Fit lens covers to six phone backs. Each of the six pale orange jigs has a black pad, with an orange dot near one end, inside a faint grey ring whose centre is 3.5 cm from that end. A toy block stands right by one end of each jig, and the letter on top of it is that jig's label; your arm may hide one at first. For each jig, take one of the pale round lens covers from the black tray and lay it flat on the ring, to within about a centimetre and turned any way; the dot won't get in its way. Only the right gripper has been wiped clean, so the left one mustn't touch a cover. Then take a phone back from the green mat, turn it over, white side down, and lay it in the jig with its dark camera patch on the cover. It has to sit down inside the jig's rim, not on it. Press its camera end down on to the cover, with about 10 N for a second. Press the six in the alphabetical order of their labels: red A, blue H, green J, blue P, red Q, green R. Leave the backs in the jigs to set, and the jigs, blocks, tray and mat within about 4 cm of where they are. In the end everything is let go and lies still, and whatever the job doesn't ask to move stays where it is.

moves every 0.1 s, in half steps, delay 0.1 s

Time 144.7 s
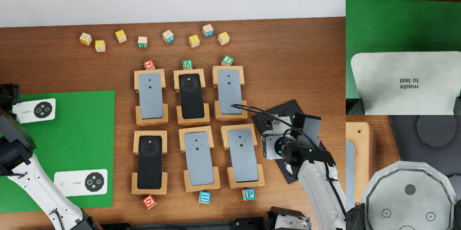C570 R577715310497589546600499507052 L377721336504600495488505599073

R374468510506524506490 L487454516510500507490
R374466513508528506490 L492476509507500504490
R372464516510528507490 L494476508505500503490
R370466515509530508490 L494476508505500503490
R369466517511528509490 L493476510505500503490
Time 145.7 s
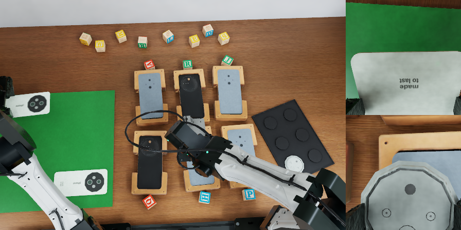C570 R515712308492589544600505506052 L376712338501600498488502599073

R348468512511516512490 L500496500
R365484509509516508490 L500496500
R380502507505514503490 L500496500
R429524506503512495490 L500496500
R467534507503510492490 L500496500
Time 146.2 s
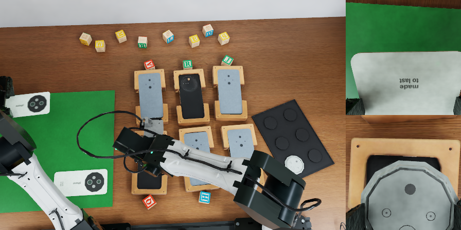C570 R486713307492589544600508502052 L376712338501600498488502599073

R490516508504508493490
R492494509508506498490 L502496501
R485478512511504502490
R485476512511504502490
R485474512509504504490
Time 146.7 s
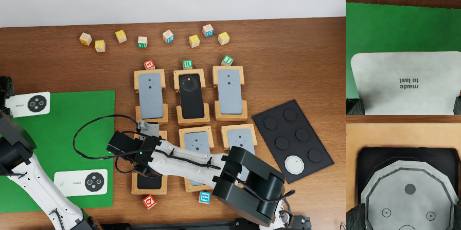C570 R484721307498591541600503499052 L376712338501600498488502599073

R486476510509504504490
R490482508508502503490
R495488504
R498492503
R499494502
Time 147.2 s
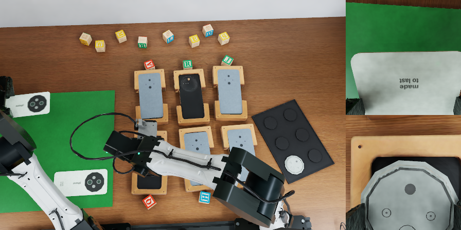C570 R483718308497589545600504498052 L376712338501600498488502599073

R497496501
R498496499
R498496499
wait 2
R502512497498500496490
R505528496496500492490
R507532497496500492490 L517488525512514501490
R508540496495500489490 L532480553523526501490
R509532497496500492490 L561466589538546501490
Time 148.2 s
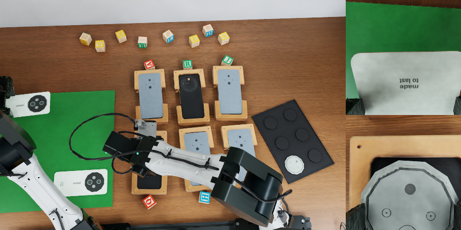C570 R482719308498589545600503498052 L376712338501600499488501599073

R507524497497500493490 L591454613548562500490
R507518497 L614448618553574499490
R507518497 L622446612555578500490
R506518499498500496514 L626448596554578502490
R507518497498500496509 L630450583553578504490
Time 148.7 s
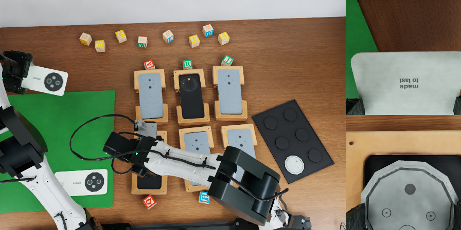C570 R483721308500590544600501498054 L392702362502594535526466590073

R500488500501500503500 L636452566552580505490
R492458504505500511500 L642452558554580509490
R493424507503502514500 L647450542554580512490
R494394508500504514500 L650450530554580512490
R503380531483522532500 L651452514555578515490
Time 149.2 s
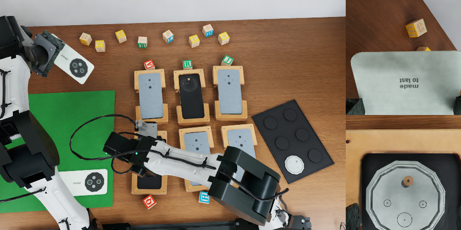C570 R483721308501590544600500498061 L414693376517577562561443555073

R509384552468538548500 L649454503557578516490
R525408564452552557500 L651458485558576517490
R528428559446554563500 L652460473560576518490
R522448546443552568500 L650466455560574518490
R520454539444552571500 L647470444562574519490
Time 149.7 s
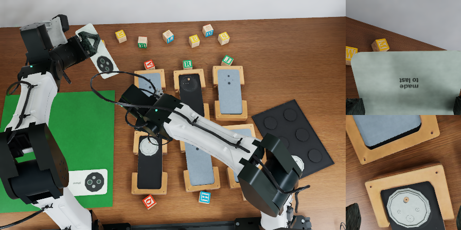C570 R490704320489596525593519467061 L445682377544548576581442491073

R521456540446550575500 L641478428562572519490
R524456540446550577500 L638482419563570520490
R531450544450550579500 L632490402565568521490
R538450540449548581500 L627494392568566521490
R551432536450544582504 L618496379569564519490
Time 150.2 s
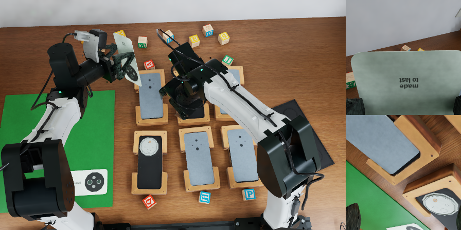C570 R501701334456589506560535428061 L471676364570522568571469437073

R556412535451542585500 L609498371570564518490
R551404529460534579526 L599496362568562516490
R542404520470526571524 L593492355569560515490
R512416501479512558523 L587492383559550513490
R489426488486502546512 L582496413546538511490
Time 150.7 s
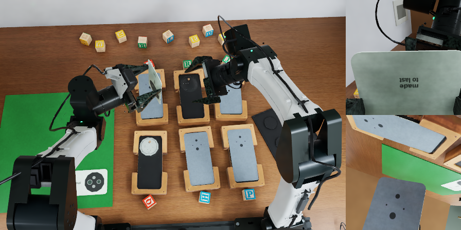C570 R515691344425565505520530407090 L492672339590503543542513410073

R482442483492498533506 L553504453526524508490
R487452487496496524500 L524508478516512505490
R493460488501496517500 L507506493509506504490
R494464491503498514500 L506506494506504502490
R496466492504498512500 L506506494506504502490
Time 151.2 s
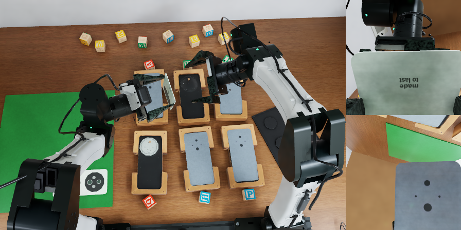C570 R513687343417556502515526405099 L500671331595501532531526409073

R497468493504498512500 L506508494
R497470493505498511500 L505510496
R497478493504498508500 L504510498
R501490496 L503510499
R502502497 L502510501
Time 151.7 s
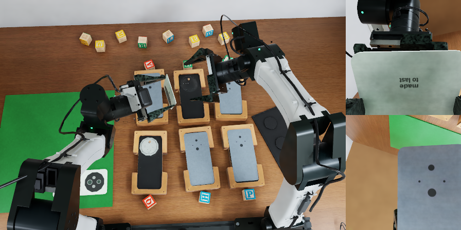C570 R512682343414551502515529405099 L500671330595500531529530409073

R504508498 L501510503
R504506501 L501508503
R503506502 L499508502
R503504502 L499506502
L499504502
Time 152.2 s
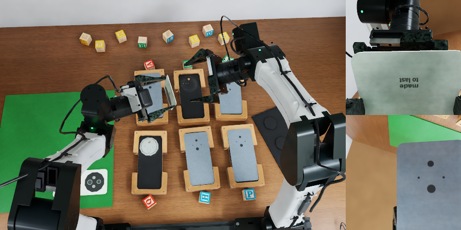C570 R512682342414551502515528405099 L501672330595500530529530409073

hold
hold
hold
R478500486500494500500
R455498470501486503500
R440496460501482503500
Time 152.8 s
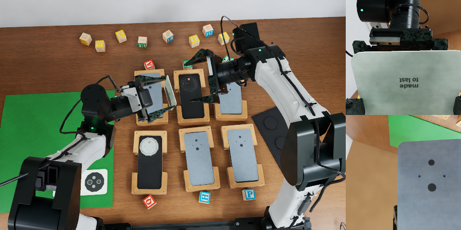C570 R512683342414551502515528405099 L501672330595500530529529409073

R427492451501478506500
R438492456501480506500
R453492462499484504500
R471492476499490502500
R482492483499494502500
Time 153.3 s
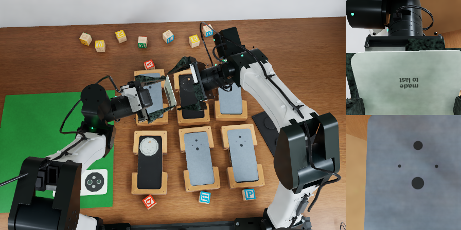C570 R502683335414550492525530408099 L501672330595500530529529409073

R488494490
R489494491
R489494491
R489494491
R491494492
R496494495
R499494497
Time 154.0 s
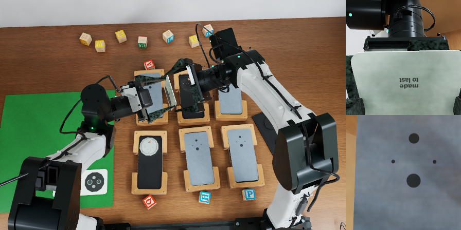C570 R500682334414549491527530408099 L501672330595500530529529409073

R499494497
R500496500
R500496500
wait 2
R499498502500500500464
R499498502500500500464
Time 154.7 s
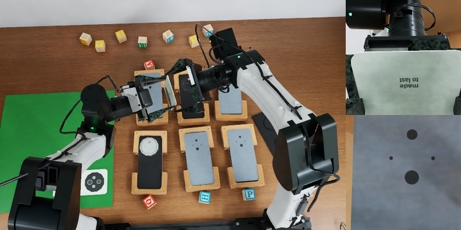C570 R500682334413549490527529408090 L501672330595500530529529409073

R499498502502500501483
R499498502502500501491
R499498502502500501491
R499498502502500501491
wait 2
L501500498499500502528
L501500498499500502528
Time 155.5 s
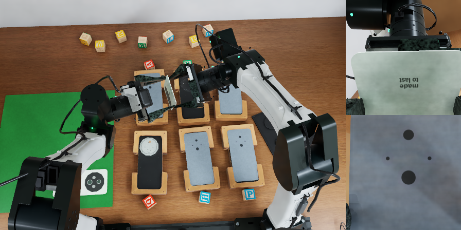C570 R500682333413549490527529408073 L501672330595501531529529409078

L500498500500500500517
L500494500
L500494500
L500494500
R515512510503504492490 L471496497498496499500
R530524520507508486490 L440498494494494498500
R530522520507508486490 L411510511466476494500
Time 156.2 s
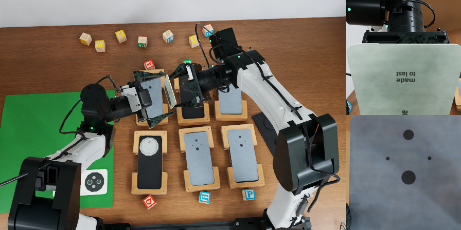C570 R500682334413549490527530408073 L500673330595501530529528408099

R523520513506506487490 L401522530440460489500
R519514510504504491490 L403534541422448484500
R517512507503502492490 L405540550418440482500
R492526480514492471490 L400544546417434481500
R469540456529480449490 L393546542418428482500
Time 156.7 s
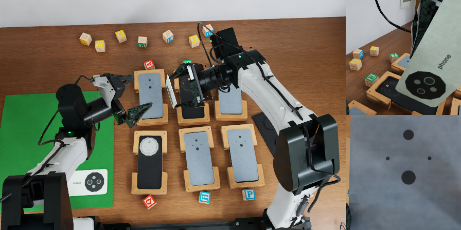C570 R501684334416554493527530408073 L480681336584515552554485417099

R456530440543468435490 L388542531423424483500
R454514436551462430490 L384538526427422483500
R473510453560462432490 L381530513432420484500
R485516464563462434490 L381524503433418485500
R498530467565460435490 L381510484435418486500
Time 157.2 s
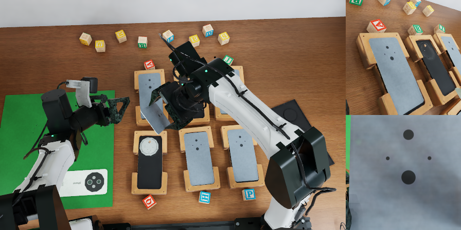C570 R492688319441580489556531423073 L462695337561543566576445466099

R504536472565460435490 L381500474436416489500
R513540473566458436490 L383490456439414491500
R520548473566458433490 L388484445440414494500
R525564476567458434490 L393488427440412496500
R524574482571458437490 L396492414440412501500
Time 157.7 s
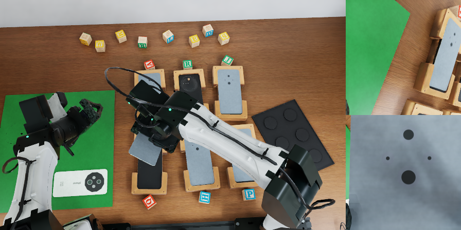C570 R487695305476596511588526461073 L441701323531577555567441545099

R524582485571458439490 L406506395439410505500
R522582486573458440490 L413516385438410507500
R511580495560470453490 L424526373437412511496
R503584502545480460490 L431532365438414514500
R499584512530492469490 L445550380447428515493
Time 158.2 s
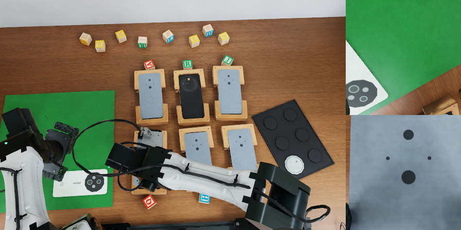C570 R484709297492590543599511495073 L428705298512597523528475593097

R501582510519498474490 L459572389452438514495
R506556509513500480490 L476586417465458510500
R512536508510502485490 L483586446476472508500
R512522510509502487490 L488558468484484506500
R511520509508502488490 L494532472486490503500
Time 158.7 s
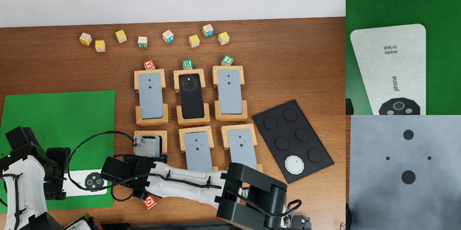C570 R482718297497587549600504498073 L422719284502600504501496600092

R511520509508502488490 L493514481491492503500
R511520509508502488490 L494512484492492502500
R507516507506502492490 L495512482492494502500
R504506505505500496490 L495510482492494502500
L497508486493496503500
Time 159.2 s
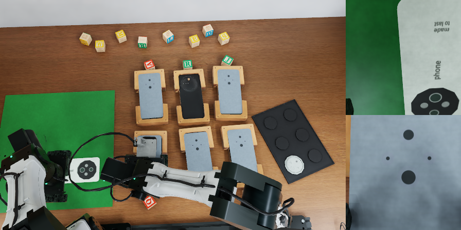C570 R483721298502586551600499498073 L422721282502600501499499600092

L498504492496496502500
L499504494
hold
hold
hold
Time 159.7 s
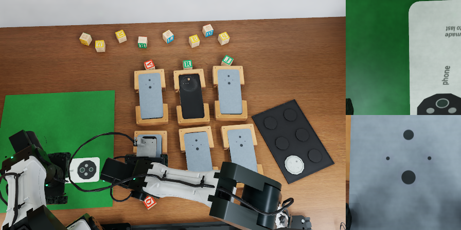C570 R483720298502585553600499498073 L422721281501600499497501600092

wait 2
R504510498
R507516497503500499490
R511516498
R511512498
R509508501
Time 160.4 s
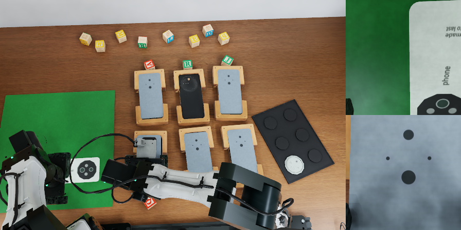C570 R483721298500585553600501498073 L422721281501600499497501600092

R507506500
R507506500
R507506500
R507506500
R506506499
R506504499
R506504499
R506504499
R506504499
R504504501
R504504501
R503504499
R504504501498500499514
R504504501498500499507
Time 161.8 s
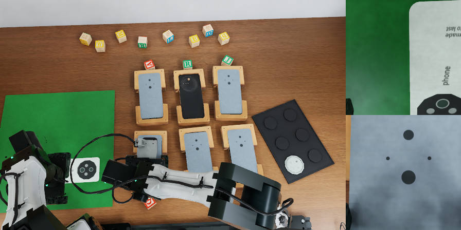C570 R484722298501584554600500498074 L422721281501600499497501600092

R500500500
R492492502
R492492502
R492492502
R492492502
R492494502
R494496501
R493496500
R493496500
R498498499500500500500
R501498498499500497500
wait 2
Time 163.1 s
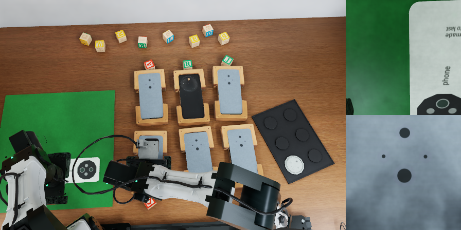C570 R485723298503584554600498498080 L422721281501600499497501600092

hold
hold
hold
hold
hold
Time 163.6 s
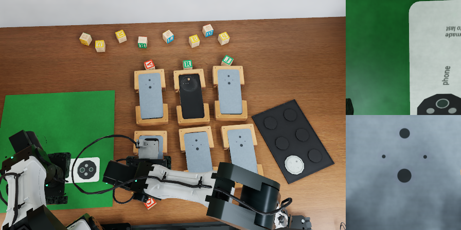C570 R485723298503585553600498498080 L422721281501600499497501600092

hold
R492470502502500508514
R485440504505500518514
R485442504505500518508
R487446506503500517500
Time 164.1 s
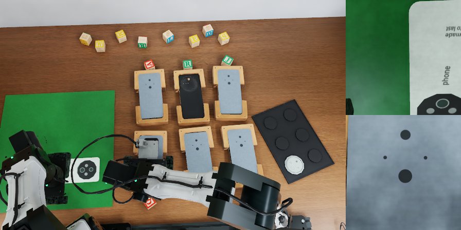C570 R484721298502584554600499498093 L422721281501600499497501600092

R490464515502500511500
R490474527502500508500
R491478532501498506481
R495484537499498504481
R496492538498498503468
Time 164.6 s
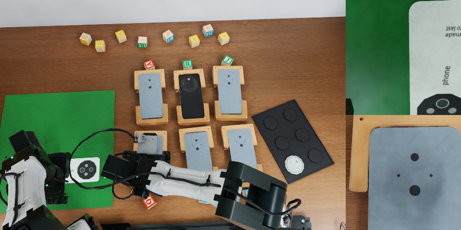C570 R483717300499584555600502498084 L422721281501600499497501600092

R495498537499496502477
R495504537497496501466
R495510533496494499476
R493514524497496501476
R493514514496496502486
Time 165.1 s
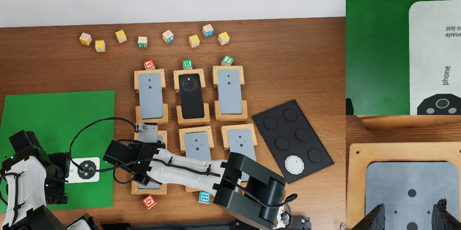C570 R484717308500584555600502497030 L422721281501600499497501600092

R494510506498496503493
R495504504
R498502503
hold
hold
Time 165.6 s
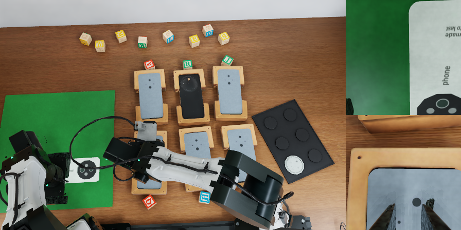C570 R483719310499584555600502499016 L422721281501600499497501600092

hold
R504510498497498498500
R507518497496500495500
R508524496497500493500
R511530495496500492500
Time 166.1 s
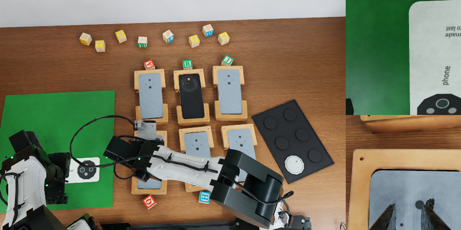C570 R482719310498584554600503499016 L422721281501600499497501600092

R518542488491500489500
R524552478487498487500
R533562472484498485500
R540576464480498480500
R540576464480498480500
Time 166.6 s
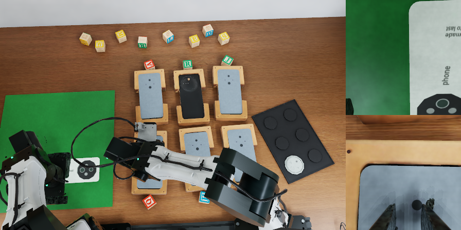C570 R483722309500585552600500500016 L422721281501600499497501600092

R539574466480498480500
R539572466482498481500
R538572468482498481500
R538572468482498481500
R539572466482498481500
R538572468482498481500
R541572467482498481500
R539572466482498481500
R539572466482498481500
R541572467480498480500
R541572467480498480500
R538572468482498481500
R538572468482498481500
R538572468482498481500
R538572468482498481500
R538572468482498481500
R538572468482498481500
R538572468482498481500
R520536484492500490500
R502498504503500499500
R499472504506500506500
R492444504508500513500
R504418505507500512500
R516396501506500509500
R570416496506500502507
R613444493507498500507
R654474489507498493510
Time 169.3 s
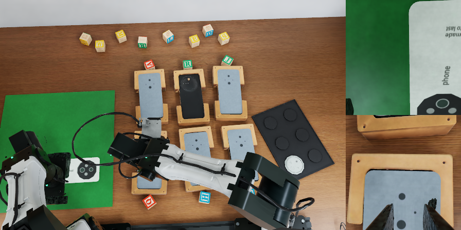C570 R489711309498584554600503500021 L422721281501600499497501600092

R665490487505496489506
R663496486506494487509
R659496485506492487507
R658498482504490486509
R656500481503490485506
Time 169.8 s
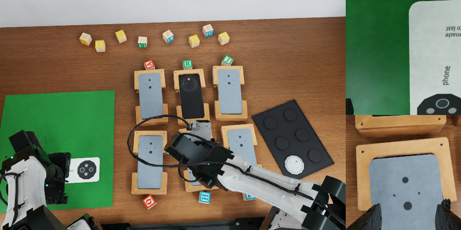C570 R524710307504583556600497498036 L422721281501600499497501600092

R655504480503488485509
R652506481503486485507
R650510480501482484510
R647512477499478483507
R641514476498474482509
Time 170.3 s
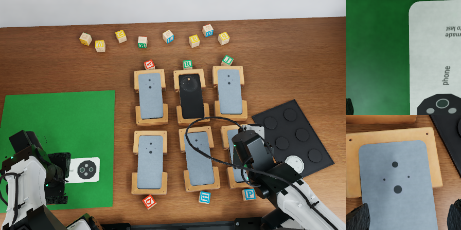C570 R557710304511580559599491494049 L422721281501600499497501600092

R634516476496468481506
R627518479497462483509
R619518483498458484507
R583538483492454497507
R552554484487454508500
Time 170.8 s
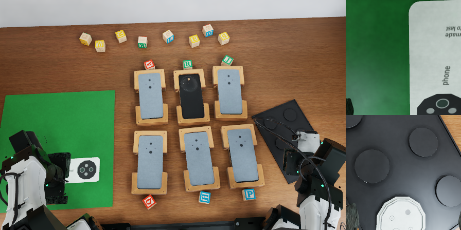C570 R596711299525578557597479487064 L422721281501600499497501600092

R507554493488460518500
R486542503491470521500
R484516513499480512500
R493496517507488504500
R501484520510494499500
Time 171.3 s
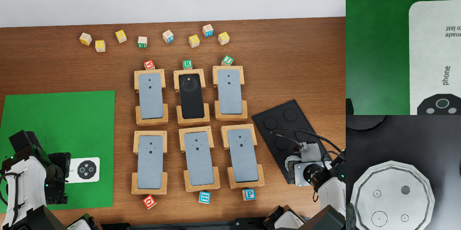C570 R600726293504589545600492506067 L422721281501600499497501600092

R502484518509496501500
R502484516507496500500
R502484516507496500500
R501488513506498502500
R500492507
